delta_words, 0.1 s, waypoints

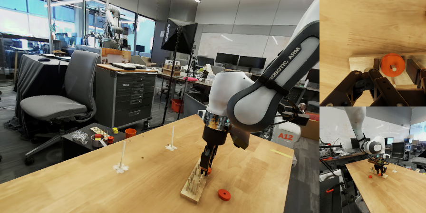R 215 369 506, 1 100 0, -52 0 -85, 44. Camera 393, 4 30 95, 99 -13 0

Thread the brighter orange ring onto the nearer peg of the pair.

R up 11 near 1 tipaway 0 open 1
